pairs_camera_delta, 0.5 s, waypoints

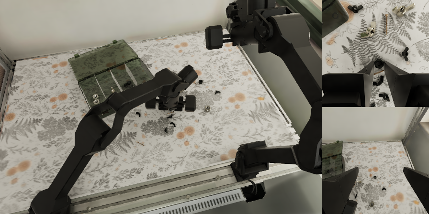R 208 -225 641, -15 -28 95, 98 -16 11, 86. L 38 4 828, 2 30 95, 100 7 -5, 15. Camera 716, 0 -54 -84

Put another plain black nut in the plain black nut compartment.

R: rotation rx=+0.1 ry=+0.0 rz=+0.1 | L: position x=-30 y=-42 z=-28 rotation rx=-0.2 ry=-1.1 rz=-5.2 grip=-15
